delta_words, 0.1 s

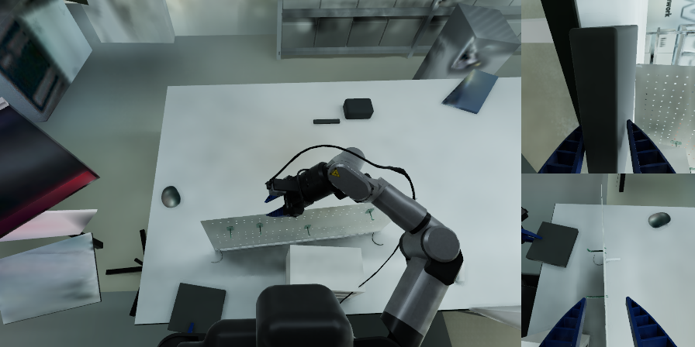R 34 882 355, -67 74 -7, -10 1 99, 40. L -244 1284 30, 14 26 95, 4 -97 26, 37. Camera 1303, 0 88 47, 100 -1 0

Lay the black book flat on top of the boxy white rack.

R right 0 tipaway 0 open 1 L right 1 up 1 tipaway 0 close 37
